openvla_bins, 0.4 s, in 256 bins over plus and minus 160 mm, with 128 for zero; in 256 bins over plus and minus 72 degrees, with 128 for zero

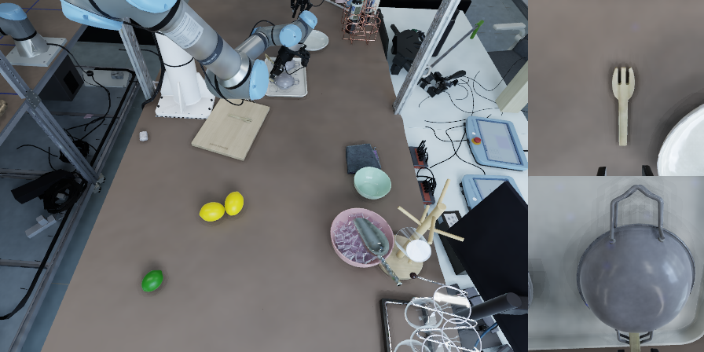R 43 -490 1472, -45 48 75, -8 82 -57, 26. L 185 -910 1744, -31 81 50, 78 52 -35, 32. Camera 1003, 1 -57 -82

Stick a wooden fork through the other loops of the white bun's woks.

131 120 110 128 128 128 75 129 139 145 128 128 128 94
